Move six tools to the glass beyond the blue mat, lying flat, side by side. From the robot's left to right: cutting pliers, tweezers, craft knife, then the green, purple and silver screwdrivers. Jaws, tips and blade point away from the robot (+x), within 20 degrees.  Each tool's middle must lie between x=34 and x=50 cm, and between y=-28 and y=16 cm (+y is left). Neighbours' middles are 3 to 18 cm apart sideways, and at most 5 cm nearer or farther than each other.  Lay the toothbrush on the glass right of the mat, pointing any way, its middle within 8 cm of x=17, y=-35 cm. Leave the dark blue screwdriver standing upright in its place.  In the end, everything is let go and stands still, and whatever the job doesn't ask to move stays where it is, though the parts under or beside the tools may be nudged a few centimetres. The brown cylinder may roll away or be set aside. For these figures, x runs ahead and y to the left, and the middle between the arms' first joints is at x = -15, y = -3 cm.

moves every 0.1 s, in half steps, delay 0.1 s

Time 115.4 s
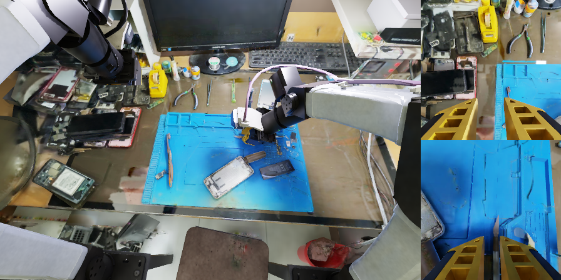C561 R521637324443582509496486599013 L449586335497590543600503500024

L464456437505512496500
L466452436505512496500
L466454433505514496500
L458454427503512495500
L467460434505512496500
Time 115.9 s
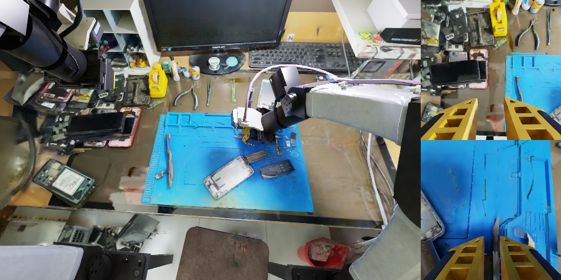C561 R521637324443582509496486599013 L435578325497590544600503501024

L473460433505514496500
L475464437503514495500
L474464438503514495500
L479464443505514496500
L494464453507514495500
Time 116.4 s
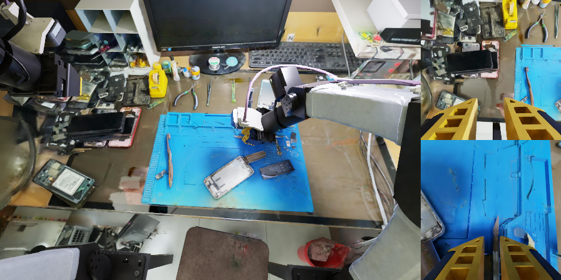C561 R521637324443582509496486599013 L426574316497590543600502501024

L501462460509514496500
L503460465509514496500
L501460469512512495500
L504458472512512495500
L505458473514512496500
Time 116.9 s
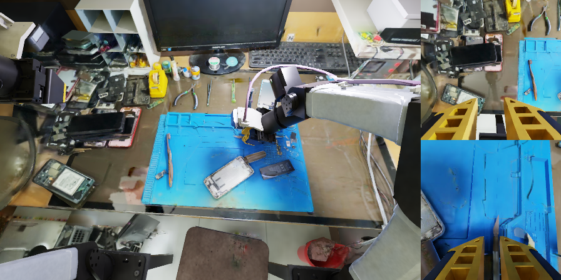C561 R521637324443582509496486599013 L423573313499591541600502500024

L507458474514512496500
L507460474514510496500
L509460475513510498500
L513462480513510498500
L516464484513510498500
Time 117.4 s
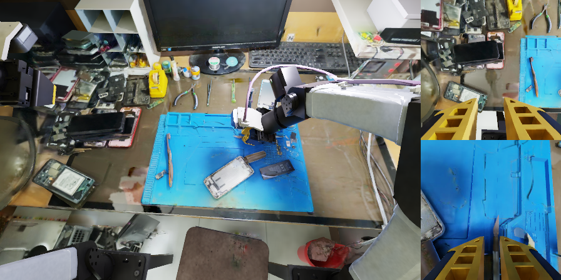C561 R521637324443582509496486599013 L421571311499591541600501499024

L518466484514510496500
L517468486514510496500
L517468486514508496500
L518468487514508496500
L516472488513508498500
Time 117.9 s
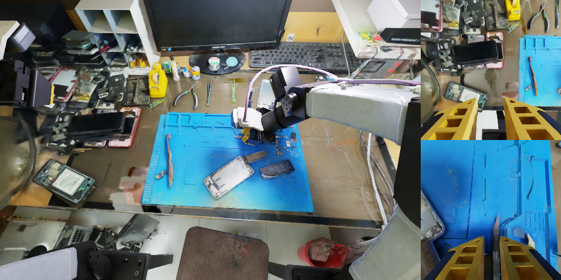C561 R521637324443582509496486599013 L422569309501590544600501497024

L510480494508506498500
L505494498
L501502503
L498506504
L498506504
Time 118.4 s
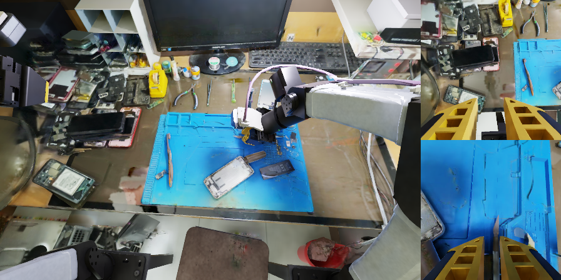C561 R521637324443582509496486599013 L423566308503588547600500494024

L498506504
L498506504
L498506504
L498506504
L498506504
L498506504
L499504502
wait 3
R499506502
R499512502
R499512502
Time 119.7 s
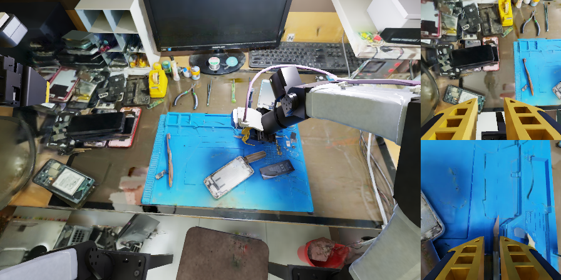C561 R521638324443582509496487599013 L423567308503588547600499494024

R499514502
R500514504
R500512504
R500514504
R501516503
